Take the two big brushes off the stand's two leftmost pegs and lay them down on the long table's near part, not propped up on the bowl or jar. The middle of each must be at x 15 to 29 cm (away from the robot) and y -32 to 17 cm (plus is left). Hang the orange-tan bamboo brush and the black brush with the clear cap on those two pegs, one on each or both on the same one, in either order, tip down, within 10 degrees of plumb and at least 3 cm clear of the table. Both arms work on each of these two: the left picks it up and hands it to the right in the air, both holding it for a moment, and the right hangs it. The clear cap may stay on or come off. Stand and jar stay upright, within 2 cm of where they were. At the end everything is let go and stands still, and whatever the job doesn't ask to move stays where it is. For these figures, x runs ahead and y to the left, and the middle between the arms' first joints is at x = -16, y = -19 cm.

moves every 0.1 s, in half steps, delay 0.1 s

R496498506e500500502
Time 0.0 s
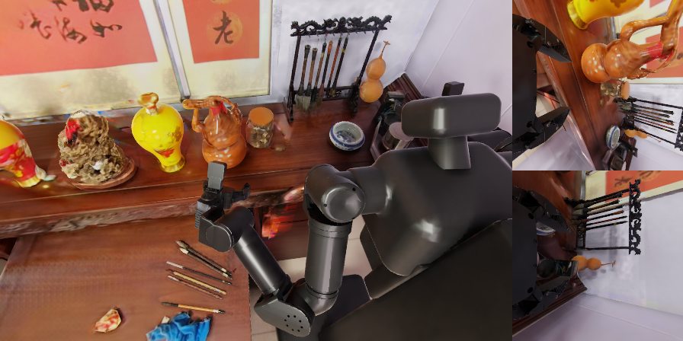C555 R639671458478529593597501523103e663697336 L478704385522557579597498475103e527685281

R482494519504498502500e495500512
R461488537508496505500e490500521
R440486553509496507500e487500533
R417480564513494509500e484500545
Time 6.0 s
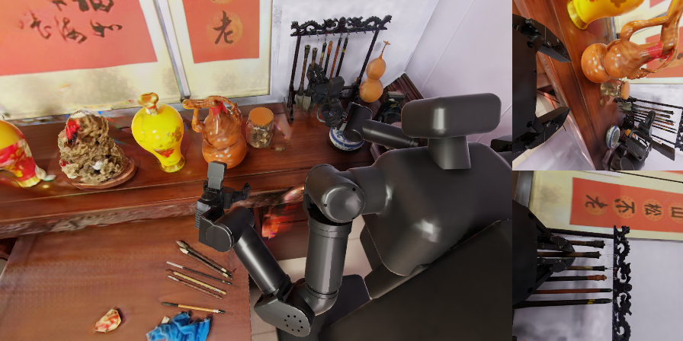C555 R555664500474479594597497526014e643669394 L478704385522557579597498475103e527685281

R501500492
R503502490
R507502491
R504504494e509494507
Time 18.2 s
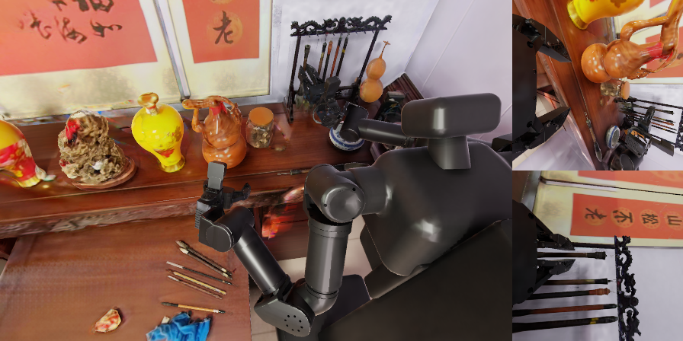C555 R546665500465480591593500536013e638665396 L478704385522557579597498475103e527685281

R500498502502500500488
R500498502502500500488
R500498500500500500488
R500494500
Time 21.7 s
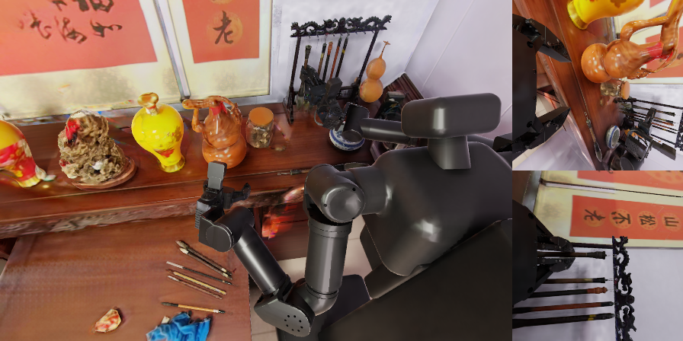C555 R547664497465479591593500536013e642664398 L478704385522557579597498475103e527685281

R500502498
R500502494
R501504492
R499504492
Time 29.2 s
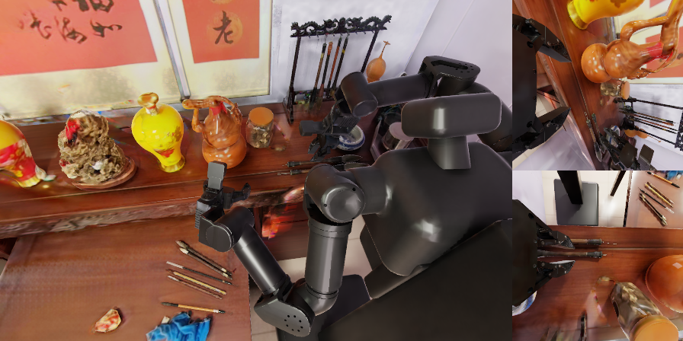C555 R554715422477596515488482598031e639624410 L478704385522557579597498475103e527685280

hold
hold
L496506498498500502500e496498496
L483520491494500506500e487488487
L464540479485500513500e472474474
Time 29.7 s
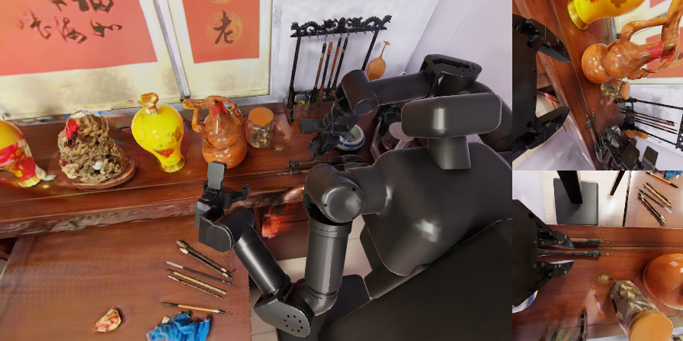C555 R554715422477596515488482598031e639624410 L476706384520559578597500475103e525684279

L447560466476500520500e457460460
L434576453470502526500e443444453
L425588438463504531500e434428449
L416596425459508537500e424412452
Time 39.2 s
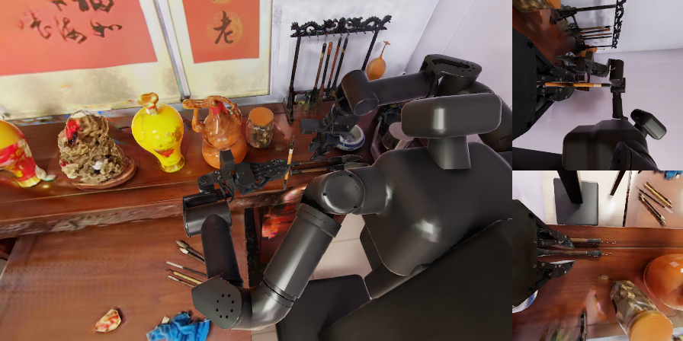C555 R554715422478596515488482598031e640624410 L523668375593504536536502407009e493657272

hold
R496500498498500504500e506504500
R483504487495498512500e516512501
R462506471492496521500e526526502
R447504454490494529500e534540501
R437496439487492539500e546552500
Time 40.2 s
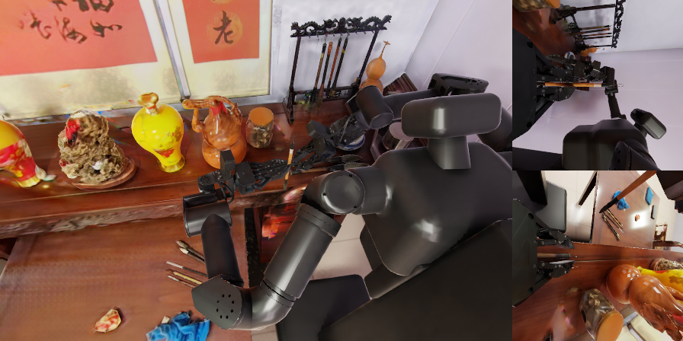C555 R531705401428569497487491599031e659642407 L523668375593504536536502407009e493657272

R465404415481496559500e575566468
R482390420481498557500e573562462
R496376427483498557500e572556457
R513374437486498553500e568548455
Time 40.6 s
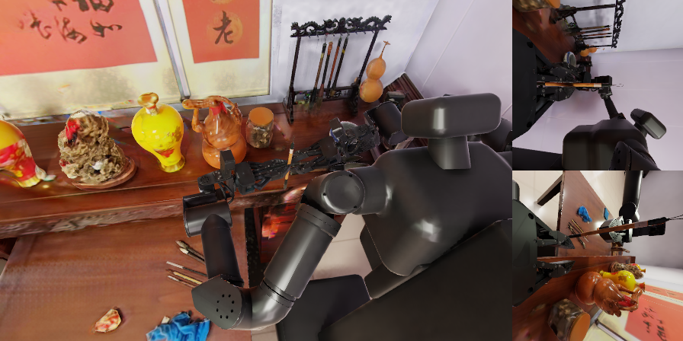C555 R527684387408537490487496599031e671652401 L523668375593504536536502407009e493657272

R524380444486500549500e562538457
R532390454489500543500e551530460
R533410464491500533500e543524465
R528432474494500524500e530516472
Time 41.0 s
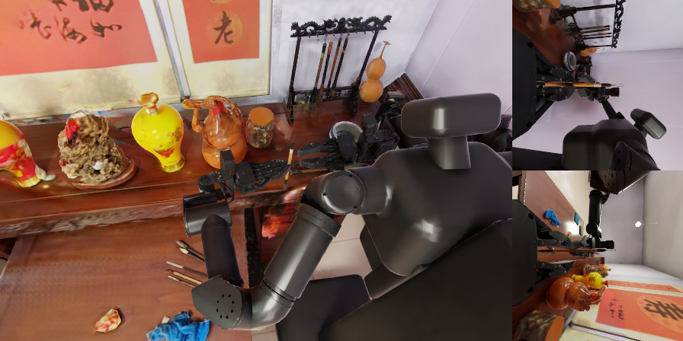C555 R533660378401506488488499599031e682658394 L523668375593504536536502407009e493657272

R517460483497500514500e517510483
R506484494498500506500e507504492
R502496500
hold
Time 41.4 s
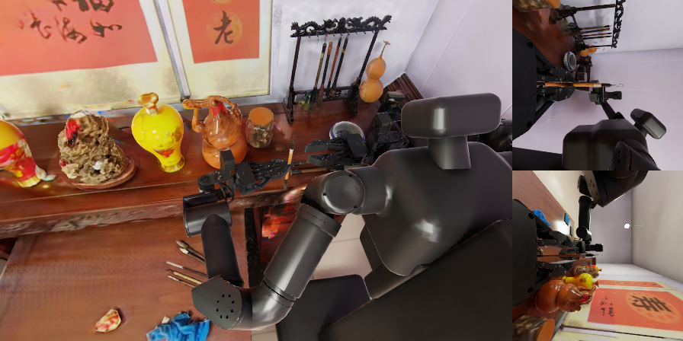C555 R535655376401500488488500599031e684660392 L523668375593504536536502407009e493657272

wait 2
R490498499500492500500
R480498498500484500500
R470496504502476502500
R463498505502470500500
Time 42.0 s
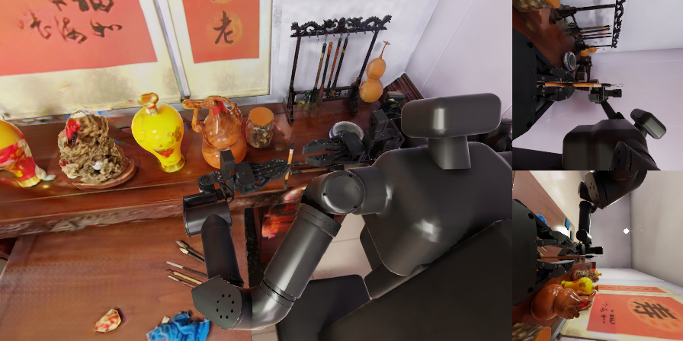C555 R532656374403500476476500597031e680660394 L523668375593504536536502407009e493657272

R461498507502476500500
R464496503502484500500
R472498500500488500500
R484498501502494500500
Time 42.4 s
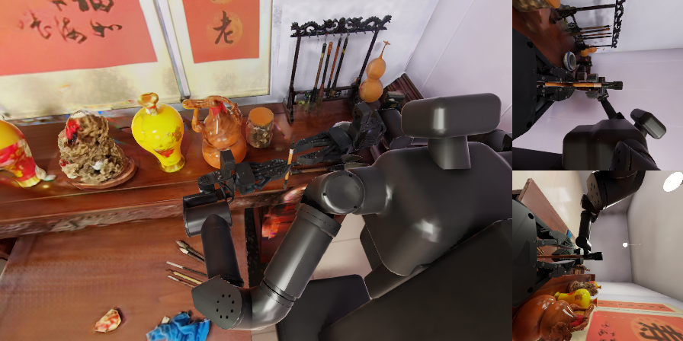C555 R525656374408500462462500592031e672659398 L523668375593504536536502407009e493657272

R486498501
R486498497
R484500495
R484500495
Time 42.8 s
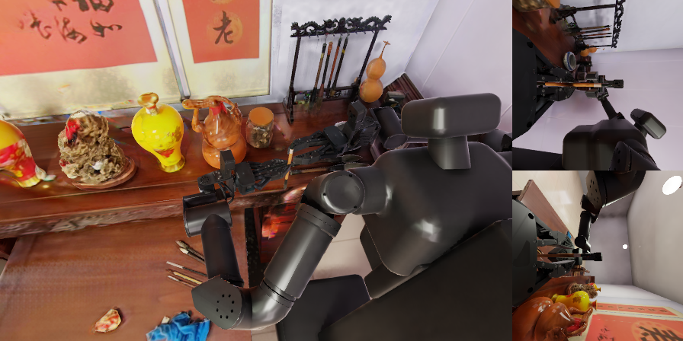C555 R523655374408500461461500592031e668659399 L523668375593504536536502407009e493657272

R487502493
R488502495
R492502497500500500469
R496502500500500500469
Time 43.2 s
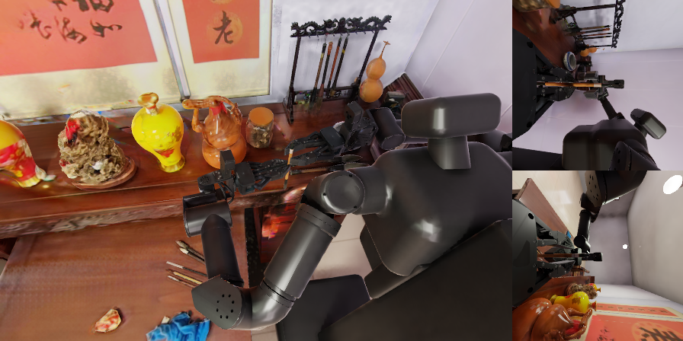C555 R520655373408500461461500592015e666660399 L524668374593504536535502407009e493657272

R500502502500500500478
R500502498500498500492
R500502498500500500492
R500502498500500500492
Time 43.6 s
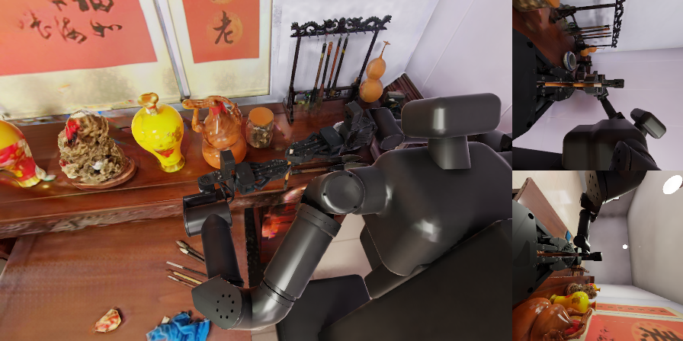C555 R520655373408500461461499592009e666660399 L524668374593504536535502407009e493657272

hold
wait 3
L500500500500500500540
L500500500500500500540
L500500500500500500540
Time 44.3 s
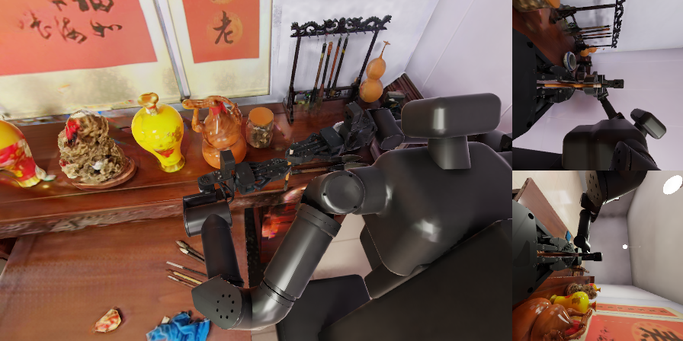C555 R520656372408500461461500592009e666660399 L523668375593504536536502407033e493657272

R498496504 L500500500500500500540
R498496504 L500500500500500500540
R500496504 L500500500500500500540
R500498504 L500500500500500500533
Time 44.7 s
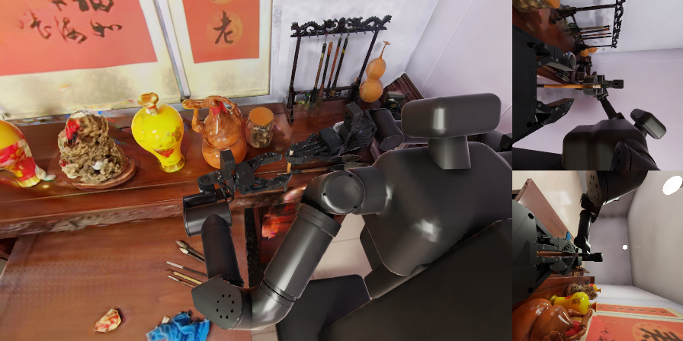C555 R520656372408500461461500592009e666660399 L523668375593504536536502407083e493657272

L500500500500500500520
L500500500500500500509
hold
hold
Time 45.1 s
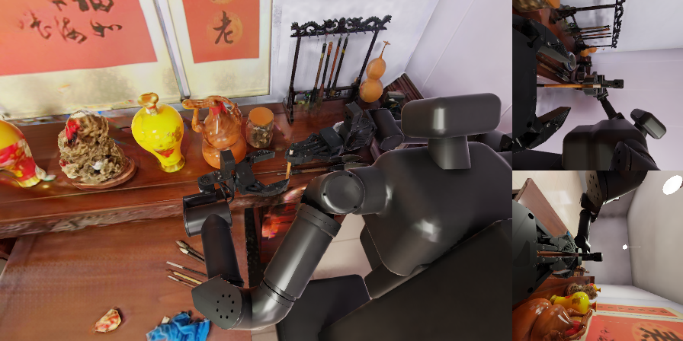C555 R520656373408500461461500592009e666660399 L523668375593504536536502407103e493657272

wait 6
R504498520500510500492
R509498541500520500492
R516498555500526500492
R517500564500532500492
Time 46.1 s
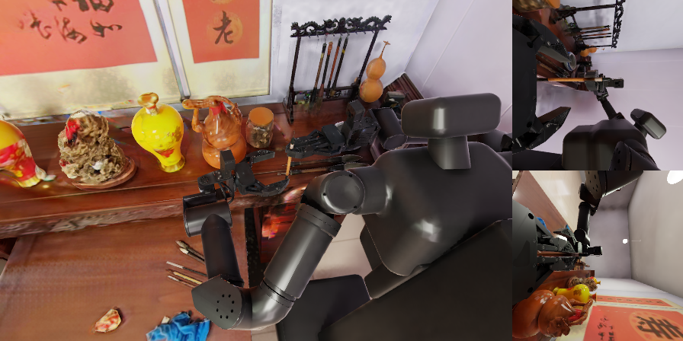C555 R522655381404500473473499596009e670660398 L523668375593504536536502407103e493657272

R513500543500522500492
R513500539498520500492
R513500559498528500492
R513502541500520498492
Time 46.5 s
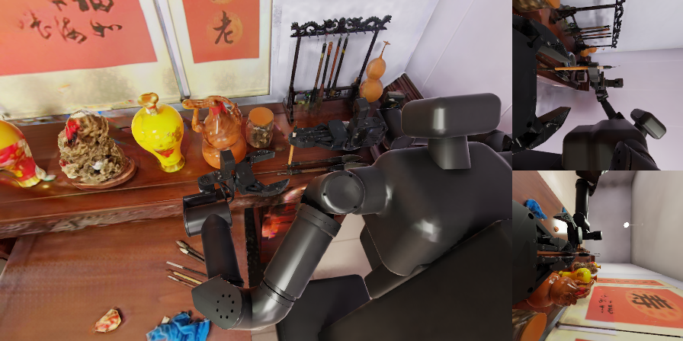C555 R524654393400499494494500600009e674660396 L523668375593504536536502407103e493657272

R513500541500520498492
R514498557500530500492
R511500543500522500492
R511502539500520500492
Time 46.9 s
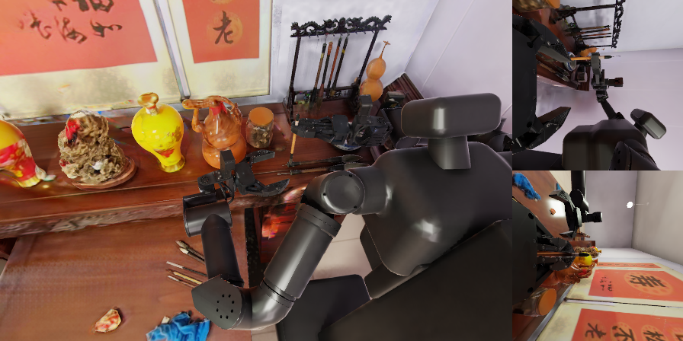C555 R526654403401500510510499599009e677660395 L523668375593504536536502407103e493657272

R515500559500528500492
R511500539498520500492
R511500541498520500492
R514500557500528500492
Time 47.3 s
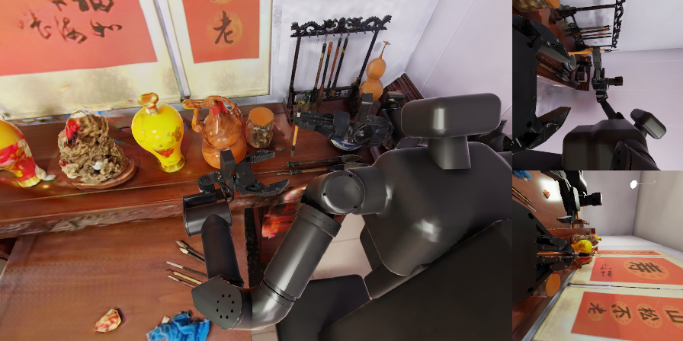C555 R529654415404500528528500596009e677661395 L523668375593504536536502407103e493657272

R511500541500520500492
R509500541500520500492
R513500561500530500492
R509500541500522500492
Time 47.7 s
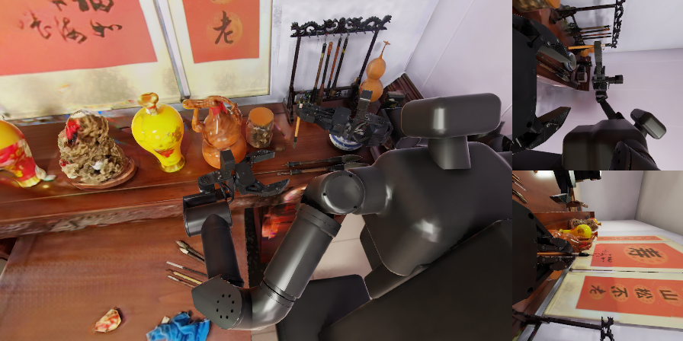C555 R532653427412500547547499588009e675662394 L523668375593504536536502407103e493657272

R509502541498520500492
R513502559498528500492
R510502547500522500492
R509500545500520500492
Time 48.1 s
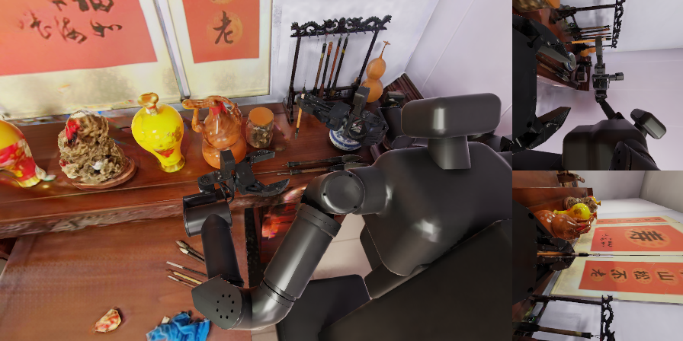C555 R535653436420500561561500580009e672664395 L523668375593504536536502407103e493657272

R513500561500526500492
R510500551500522500492
R510502551500520500492
R513500563500524500492
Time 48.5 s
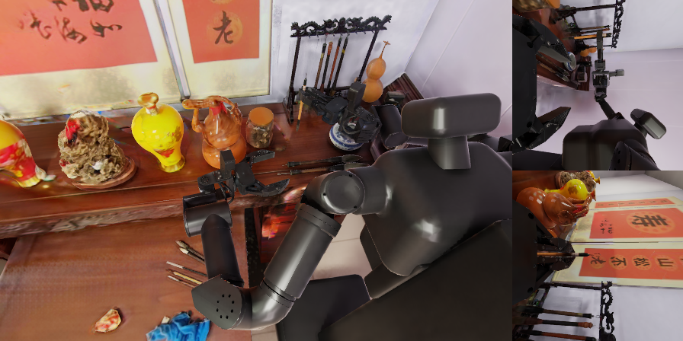C555 R537653448432500573573500568009e667665396 L523668375593504536536502407103e493657272

R513500561498524500492
R513498559500522500492
R515498565500524500492
R515498567500524500492
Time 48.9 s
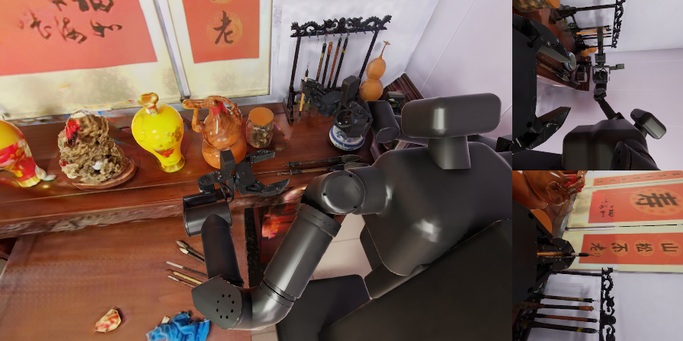C555 R541653462447500585585500553009e660665397 L523668375593504536536502407103e493657272

R513496565500524500492
R515496569500524500492
R515496569500524500492
R511496543500514500492
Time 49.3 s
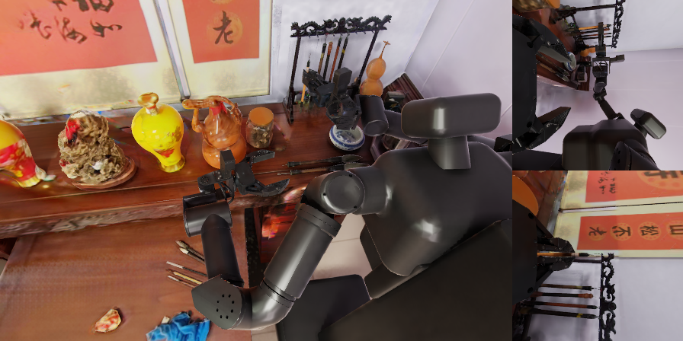C555 R545652476463500593593500537009e653664398 L523668375593504536536502407103e493657272

R507496541500512500492e479482512
R512496553502518500492e471478514
R510496553502518500492
R505498541500512500492
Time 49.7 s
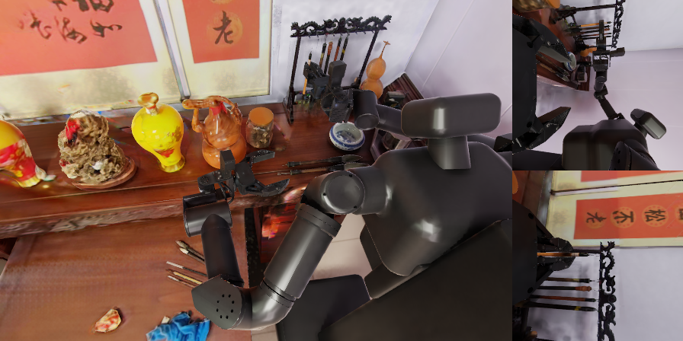C555 R547652486473500596596500527009e648662400 L523668375593504536536502407103e493657272

R504498524500508500492
R500496522
R496498522e489480509
R498498522500502500492e491478511
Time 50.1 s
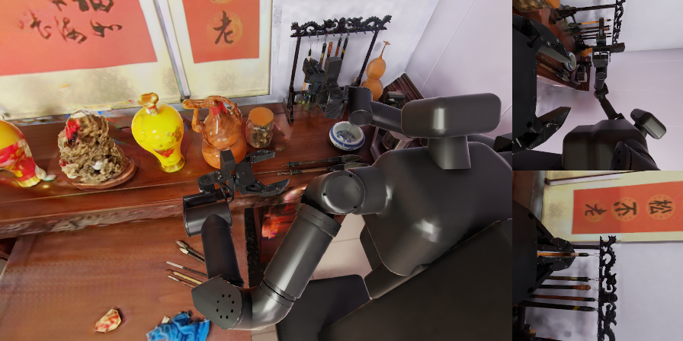C555 R547652491477500597597501523009e644660401 L523668375593504536536502407103e493657272

R499496516
R497498514500502498492
R495500514
R495500514
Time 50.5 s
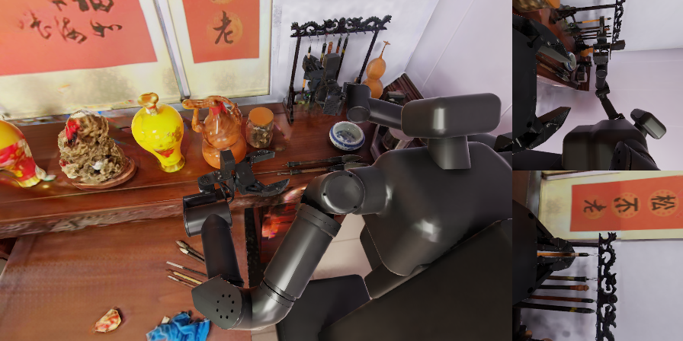C555 R547652495478500598598500522009e643657402 L523668375593504536536502407103e493657272

R499500514500502500492
R499500508
Re500488506
Re502488506
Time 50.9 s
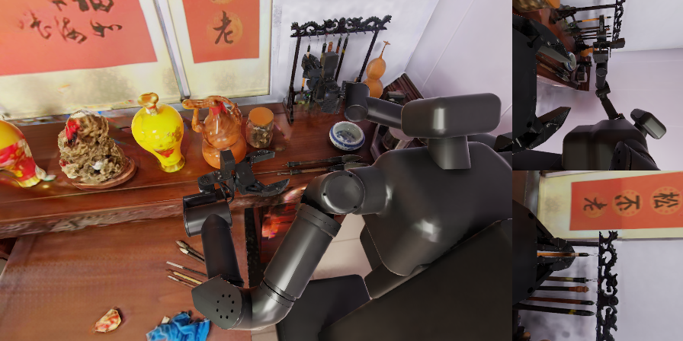C555 R547652496479501598598501521009e641656402 L523668375593504536536502407103e493657272

hold
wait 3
R502500504
R501500508
R499498510
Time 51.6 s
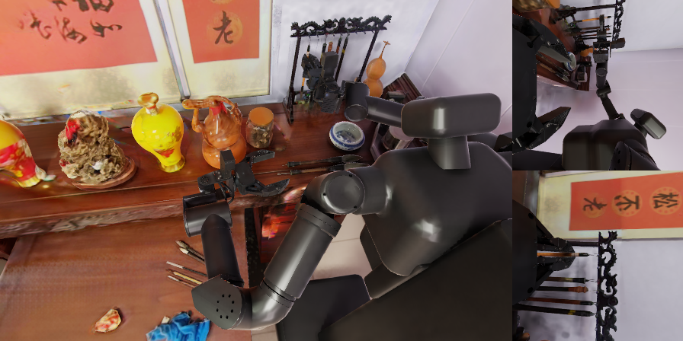C555 R547652497479501598598500521009e641655403 L523668375593504536536502407103e493657272

R497496510
R498496506
R498496504
R498496504e499484508
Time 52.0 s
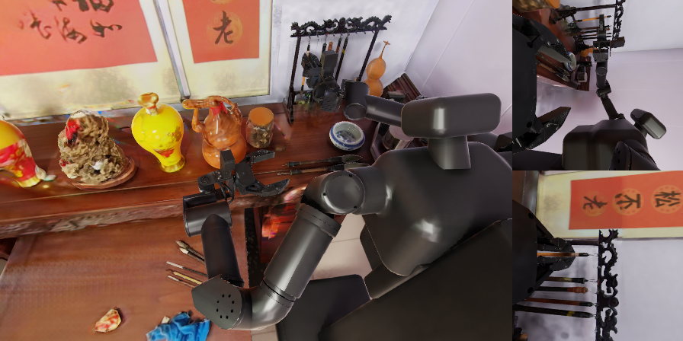C555 R547652499479501598598499521009e641654403 L523668375593504536536502407103e493657272

R498496504e499482508
R498496506
R498498504
R498498504
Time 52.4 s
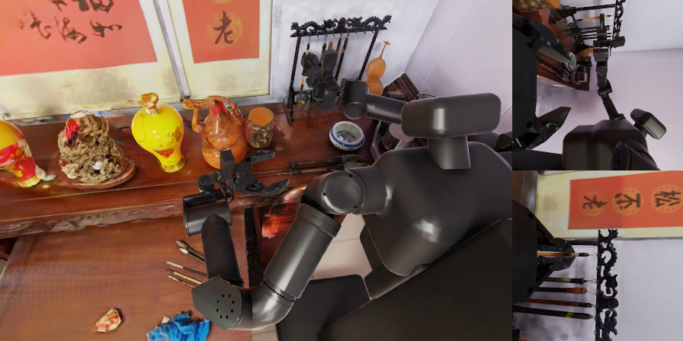C555 R547651500479500598598500521009e640652404 L523668375593504536536502407103e493657272

R498498504
R498498504
R498498504
R498498506
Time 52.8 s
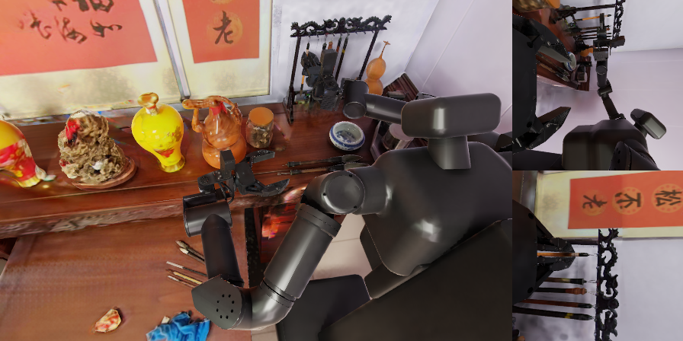C555 R547652501479500598598499521009e640652404 L523668375593504536536502407103e493657272

R495498508e496484506
R496496504e498484506
R498494500
hold
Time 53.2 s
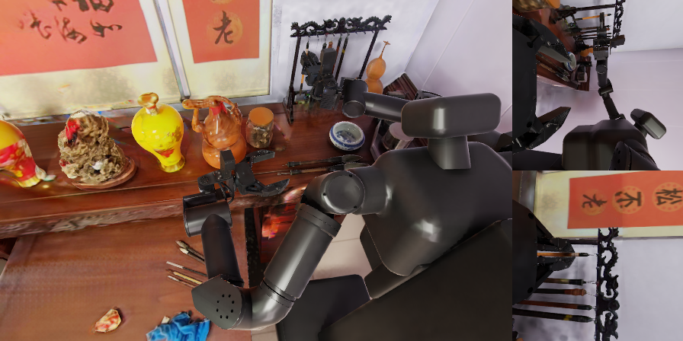C555 R546651501479500598598500521009e639650404 L523668375593504536536502407103e493657272

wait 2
R498502500
R498506502
R500506502500500500516
R500504500500500500516
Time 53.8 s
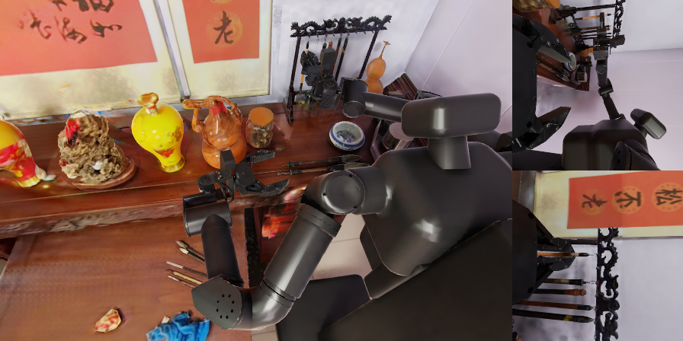C555 R546652502479500598598500521010e639650404 L523668375593504536536502407103e493657272

R500504498500500500513
R500504498500500500505
R498504500
hold
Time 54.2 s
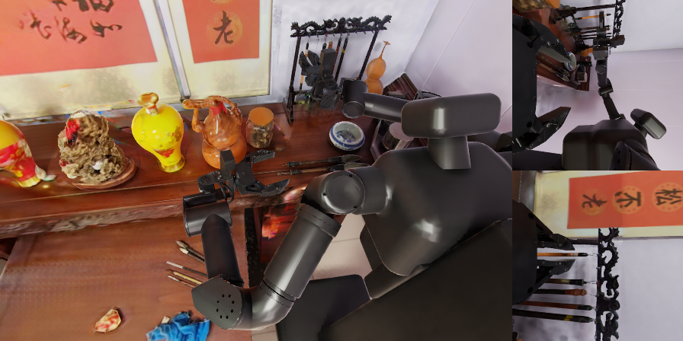C555 R546652502479500598598500521022e639651404 L523668375593504536536502407103e493657272

hold
R504500480
R509498465
R507498464
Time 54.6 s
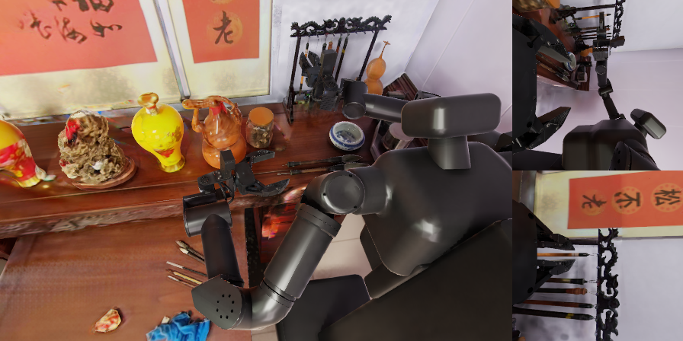C555 R547651498479500598598500521022e641651404 L523668375593504536536502407103e493657272

R507482464
R507466458
R504470474
R500484494
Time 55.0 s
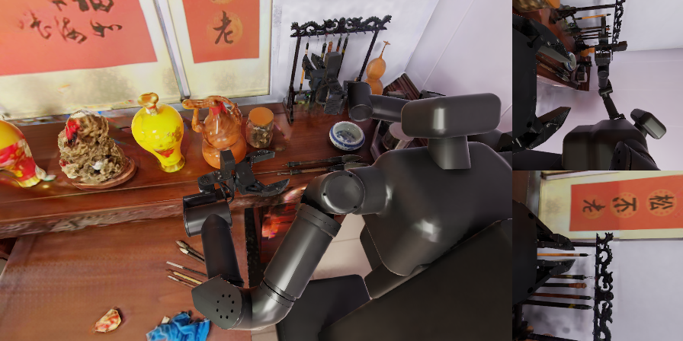C555 R548647491479500598598500521022e645651405 L523668375593504536536502407103e493657272

hold
Re502490504
Re502490504
R502496502
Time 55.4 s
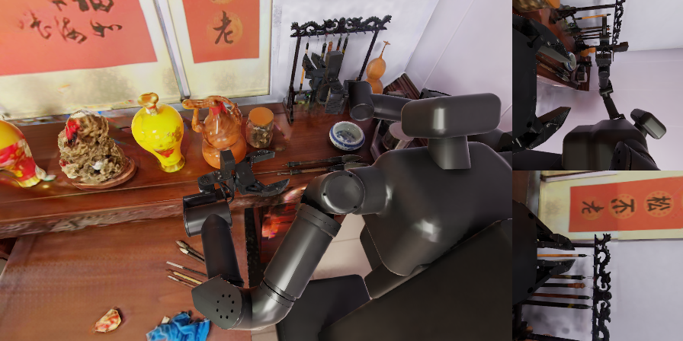C555 R548647491479500598598500521022e645650405 L523668375593504536536502407103e493657272

hold
hold
L498510502496500502500e496496500
L487538507489494509500e488484499
L471580512478488522500e478466498
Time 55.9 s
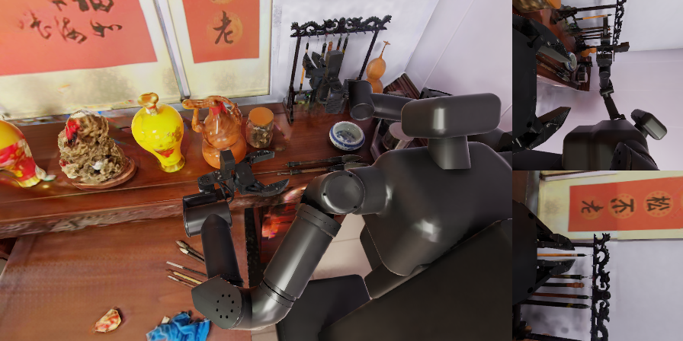C555 R548647491479500598598500521022e646649406 L522671376592507538538500407103e492655272

L455618509467486532500e468450501
L436650497463484541500e459438507
L416678477458486551500e453428514
L395692452455490559500e448422526
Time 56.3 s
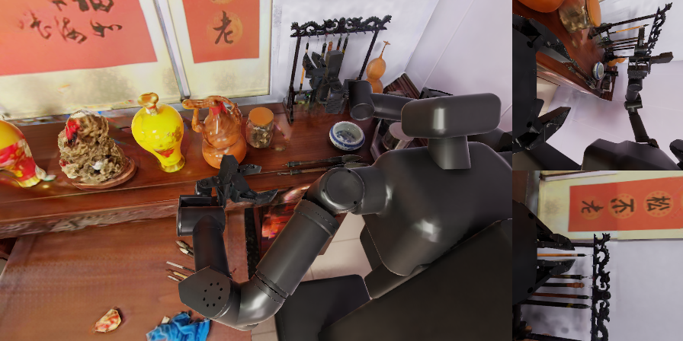C555 R548647491479500598598500521022e646649406 L509701376579544543551492414103e485645274

L377694428457496567500e445420538
L365688405460506571500e446424550
L358672389464518571500e447434562
L359652383469528568500e450448572
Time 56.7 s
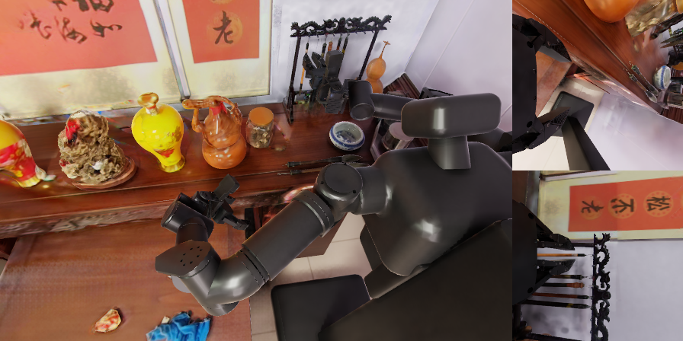C555 R548647491479500598598500521022e646649406 L479740361543586525553499415103e475631283

L367628385475538562500e456462581
L384610393480548553500e461478583
L408594400483554541500e469496582
L433584412486556531500e476508576
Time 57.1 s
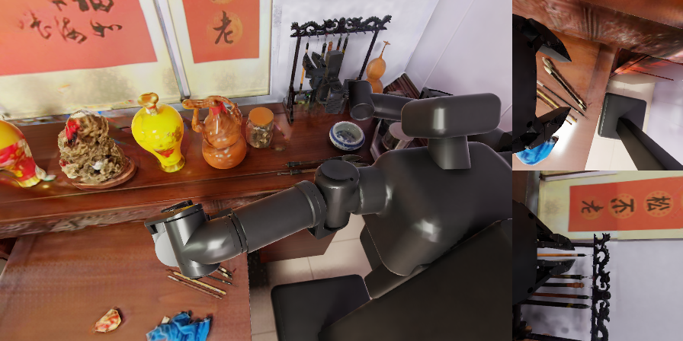C555 R548647491479500598598500521022e646649406 L451765340506600506517505402103e467627299

L460574423490556521500e483518569
L485566433491554511500e489526559
L501558434492546503500e494530548
L512548449494538500500e497528536
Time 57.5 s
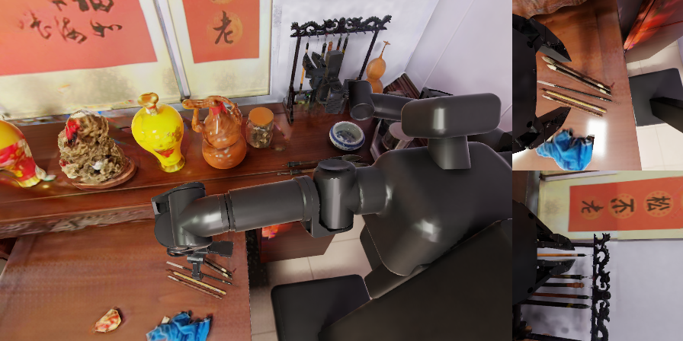C555 R548647491479500598598500521022e646649406 L447776330498600503484502401103e465629309

L515534457494528498500e500524526
L512522475496516498500e501516514
L505510486498506498500e500508506
L504504494
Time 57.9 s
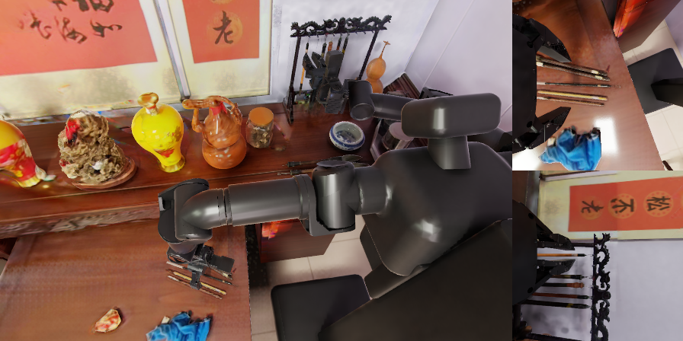C555 R548647491479500598598500521022e646649406 L448780324500600501471500404103e464633313

hold
hold
hold
L502504502500502500460
